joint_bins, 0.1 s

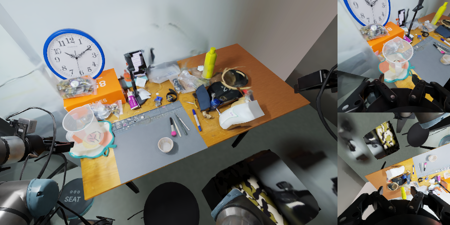R joints 46 -126 109 -95 -71 -42, 375 -364 439, 48 -1 -88, -2 100 -2, 88. L joints 96 -123 151 -149 -99 -165, 325 428 179, 52 -11 -84, -20 -98 1, 88. Camera 71 -4 750, 58 3 -82, 4 -100 -2

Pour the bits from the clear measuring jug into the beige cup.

128 128 128 128 128 128 255 127 132 129 123 128 127 182
